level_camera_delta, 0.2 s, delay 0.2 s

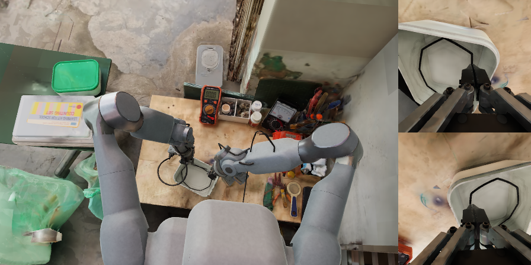R 61 1347 284, -27 96 7, -60 -11 -79, 2. L -12 1354 324, 20 96 -18, 33 11 94, 2. Camera 1408, 1 94 33, 100 -1 0

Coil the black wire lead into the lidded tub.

R499523499500500500498 L500522499500500500498
